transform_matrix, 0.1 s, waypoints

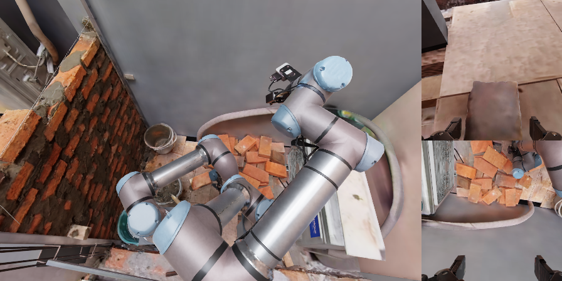R 372 -292 1044, 50 -1 -87, -1 100 -1, 88. L 268 -128 57, -51 4 -86, 25 96 -10, 88. Camera -108 -19 1615, 49 0 -87, -2 -100 -1
right matrix: -0.867 -0.009 0.497 0.372 -0.015 1.000 -0.008 -0.292 -0.497 -0.014 -0.867 1.044; gripper: 0.088
left matrix: -0.823 0.252 -0.510 0.268 0.269 0.962 0.042 -0.128 0.501 -0.102 -0.859 0.057; gripper: 0.088

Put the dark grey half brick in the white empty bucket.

left matrix: -0.827 0.242 -0.508 0.253 0.259 0.965 0.039 -0.128 0.500 -0.099 -0.860 0.032
